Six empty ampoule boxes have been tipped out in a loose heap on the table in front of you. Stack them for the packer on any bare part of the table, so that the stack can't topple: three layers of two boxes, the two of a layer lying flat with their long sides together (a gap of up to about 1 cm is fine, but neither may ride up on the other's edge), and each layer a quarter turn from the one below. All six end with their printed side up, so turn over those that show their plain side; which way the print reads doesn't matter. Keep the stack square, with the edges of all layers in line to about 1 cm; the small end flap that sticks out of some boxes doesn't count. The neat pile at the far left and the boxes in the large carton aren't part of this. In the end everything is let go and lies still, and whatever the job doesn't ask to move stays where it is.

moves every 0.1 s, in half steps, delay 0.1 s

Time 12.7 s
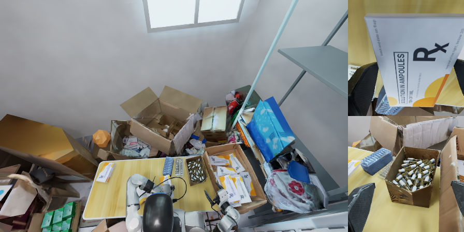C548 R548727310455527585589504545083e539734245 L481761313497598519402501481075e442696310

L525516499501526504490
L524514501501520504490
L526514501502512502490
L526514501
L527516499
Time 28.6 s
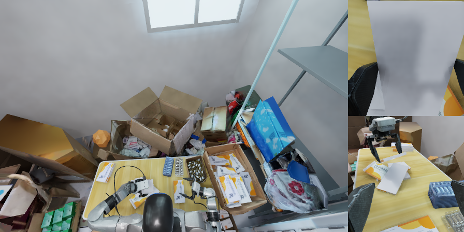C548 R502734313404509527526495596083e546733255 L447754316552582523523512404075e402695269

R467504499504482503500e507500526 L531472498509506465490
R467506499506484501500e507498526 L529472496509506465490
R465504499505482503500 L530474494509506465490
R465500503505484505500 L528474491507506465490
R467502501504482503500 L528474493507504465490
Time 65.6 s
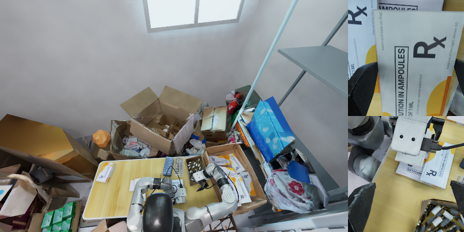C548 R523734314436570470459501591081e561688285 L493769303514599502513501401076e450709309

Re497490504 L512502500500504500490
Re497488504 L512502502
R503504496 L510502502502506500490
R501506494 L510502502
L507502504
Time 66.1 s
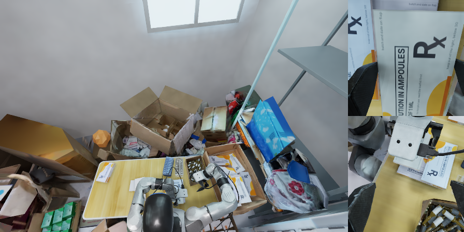C548 R524734313436570469458502591081e561687285 L495769303514599501510499401076e452709309

L505502503502504500490
L505504503
L505506503502504502490
L505508503504504503490
L506508501502506500490
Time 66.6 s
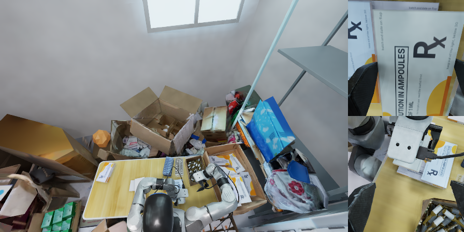C548 R524734314436571470459502591081e561687285 L496770303513599500509499400076e454709309

L506508501
L508508502
L506506501502504500490
L504504501
hold
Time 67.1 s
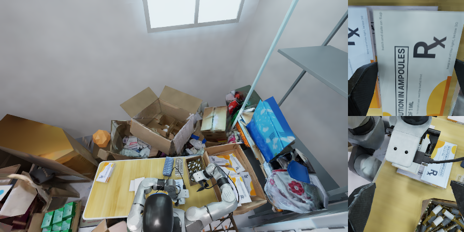C548 R524734314436571470459501591081e561687285 L497771303514599500506499400076e455710309

hold
hold
hold
hold
hold
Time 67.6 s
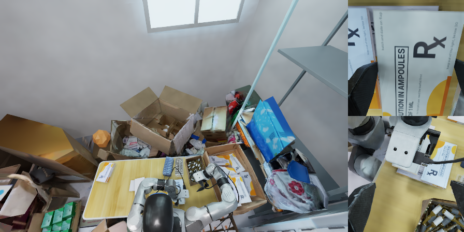C548 R524734314436571470459501591081e561687285 L497772303513599501506500400076e455710309

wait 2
L502508500500498498490
L504516501503498496490
L504522499503496496490
L504524501505496497490
L504524501
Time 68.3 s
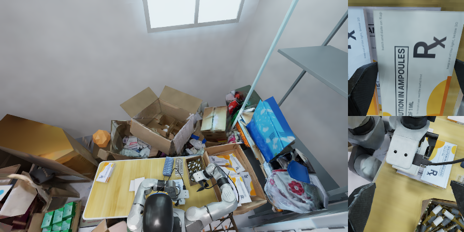C548 R524734314436571470459501591081e561687285 L498775302515599501508500400076e455712308

L502524502
L500518502
L498514502
L500506502500500500514
L500504500500500500507
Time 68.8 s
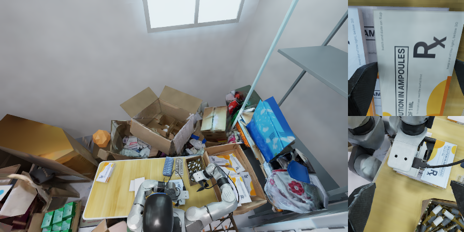C548 R524734314436571470459501591081e561687285 L498778303516599503508502400076e454714307

L498502500500500500505
hold
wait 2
L491498496505500495500
L480496496512502490500
L475494495517502487500
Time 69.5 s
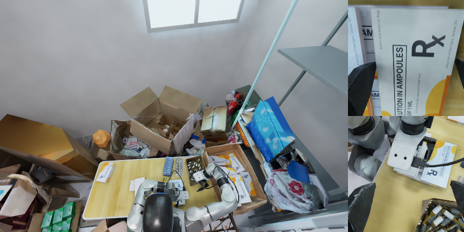C548 R524734314436571470459501591081e561687285 L496779303518598506508505400081e451716307

L479490494517504485500e447526487
L479490494518504483500e448526485
L480486500522504484500
L489486512517502489500
L499492516507502493500
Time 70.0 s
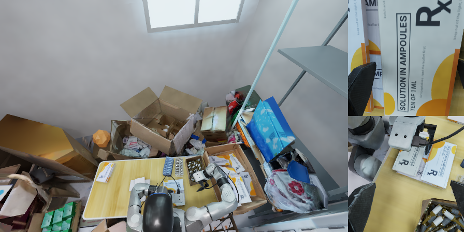C548 R524734314436571470459501591081e561687285 L490777302527595518508516402081e441719305

L500496520
L500498522
L499490516
L498482508
L489472502
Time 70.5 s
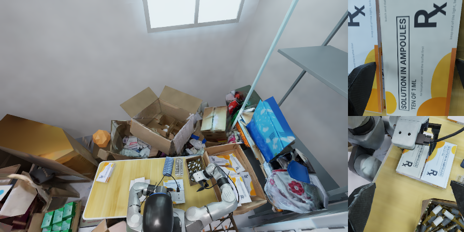C548 R524734314436571470459501591081e561687285 L491776306529594519508517402081e439717305

L480464500
L471470500500508502500
L472480498499518504500
L472490498501522504500
L470494506503522505500
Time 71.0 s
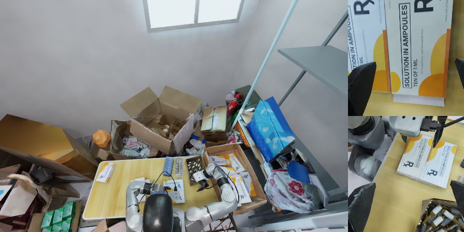C548 R524734314436571470459501591081e561687285 L485771306529594516501517401081e435712306

L469496504503522507500
L470496506503524507500
L471498504501524506500
L469498504501522504500
L469498502501522504500
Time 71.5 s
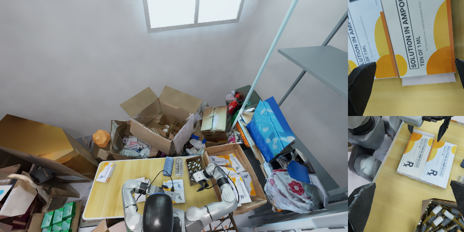C548 R524734314436571470459501591081e561687285 L478770307526596512484517403081e430706306

L469498502503522505500
L471498504503522505500
L469498504501522506500
L469498504501522506500
L469498502501524506500
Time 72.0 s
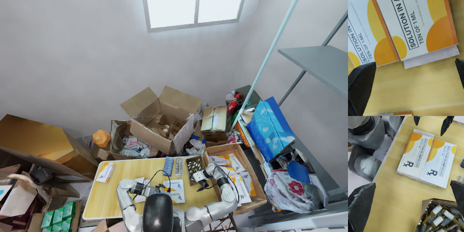C548 R524734314436571470459501591081e561687285 L471769308524597509469517407081e425699304

L469500502501524504500
L469500504501524504500
L467500503501522506500
L467498503501522506500
L464500505503522507500
